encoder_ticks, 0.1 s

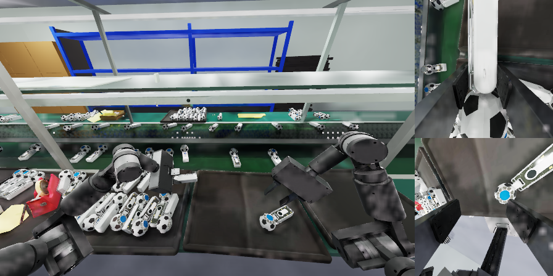R joints 153 -81 70 92 64 -121 -105, 477 -259 176, 8 48 -87, -35 -81 -48, 63. L joints -134 -87 140 -100 -28 91 29, 601 144 152, 43 -36 -83, -90 -10 -43, 29. Torso joints 502. Base. Camera 138 -2 637, 87 0 -49, -1 -100 -2
3783,1122,2839,3090,2774,676,858,63,526,1058,3636,911,1735,3080,2381,29,502,0,0,2048

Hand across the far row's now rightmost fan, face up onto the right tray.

3772,1099,2832,3119,2777,706,805,64,553,1079,3649,869,1686,3008,2522,0,502,0,0,2048
